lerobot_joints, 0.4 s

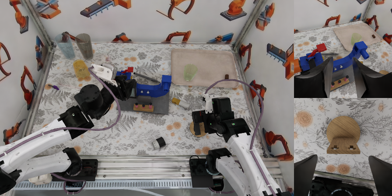R joints 9 40 32 -51 -1 -2, 163 -279 99, 50 10 -86, 20 -98 1, 95. L joints -52 54 45 10 -21 -9, 262 61 327, 85 -52 0, -51 -84 20, 35. Camera -172 7 954, 49 -2 -87, -1 -100 2
{"right_j1.pos": 9.4, "right_j2.pos": 40.0, "right_j3.pos": 31.9, "right_j4.pos": -50.6, "right_j5.pos": -0.8, "right_j6.pos": -2.2, "right_grip.pos": 100, "left_j1.pos": -52.4, "left_j2.pos": 54.4, "left_j3.pos": 44.6, "left_j4.pos": 10.3, "left_j5.pos": -20.8, "left_j6.pos": -9.1, "left_grip.pos": 37}

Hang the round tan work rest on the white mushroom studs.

{"right_j1.pos": 9.4, "right_j2.pos": 40.1, "right_j3.pos": 31.9, "right_j4.pos": -50.7, "right_j5.pos": -0.8, "right_j6.pos": -2.2, "right_grip.pos": 100, "left_j1.pos": -50.9, "left_j2.pos": 54.9, "left_j3.pos": 43.5, "left_j4.pos": 15.0, "left_j5.pos": -24.3, "left_j6.pos": -9.8, "left_grip.pos": 38}
